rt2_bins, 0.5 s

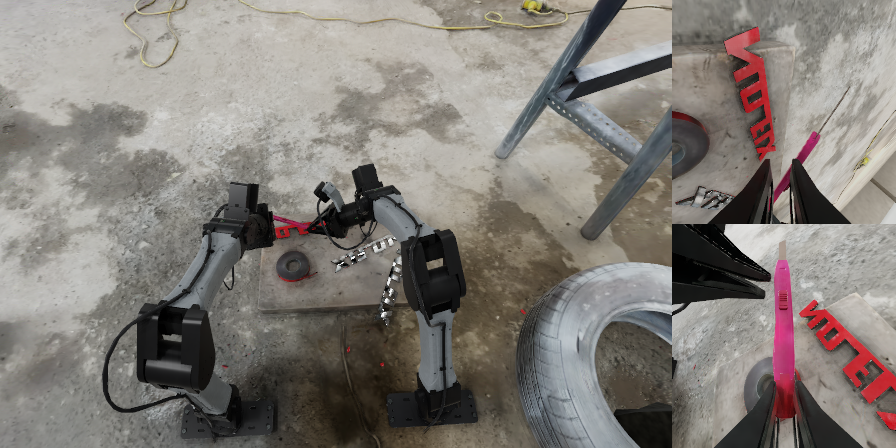R 421 26 106, -1 89 -46, 86 -23 -46, 13. L 426 136 124, 58 -21 -79, 81 9 57, 15. Camera -104 -1 949, 53 -3 -85, -5 -100 1

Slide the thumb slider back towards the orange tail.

0 131 102 90 98 77 166 242 133 99 102 127 194 115 233
